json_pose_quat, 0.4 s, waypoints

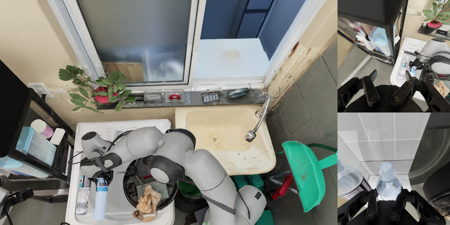R 388 179 191, -42 15 -90, -34 -94 0, 60. L 348 390 591, 46 0 -89, 0 -100 0, 88. Camera 51 -84 1406, 45 -17 -88, -35 -93 0
{"right": {"position": [0.388, 0.179, 0.191], "rotation": [0.038, -0.959, 0.166, 0.226], "gripper": 0.060}, "left": {"position": [0.348, 0.390, 0.591], "rotation": [0.000, 0.972, 0.001, 0.235], "gripper": 0.088}}

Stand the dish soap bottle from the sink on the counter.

{"right": {"position": [0.409, 0.155, 0.306], "rotation": [0.033, -0.967, 0.167, 0.192], "gripper": 0.020}}
